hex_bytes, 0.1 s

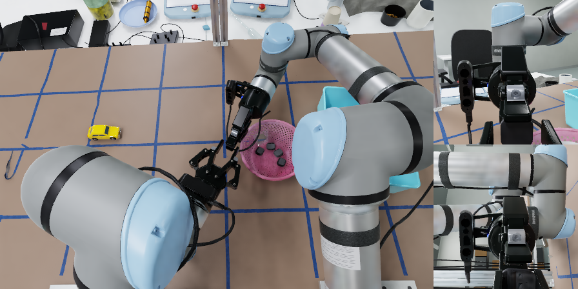R 8 620 289, -48 0 -88, 1 100 0, 29. L 2 619 277, 48 1 88, 88 0 -48, 42. Camera 806, -4 91 42, 100 5 0

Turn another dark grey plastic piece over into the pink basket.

7F880A7CA800800800FFF7FE7FC7B5800800800844
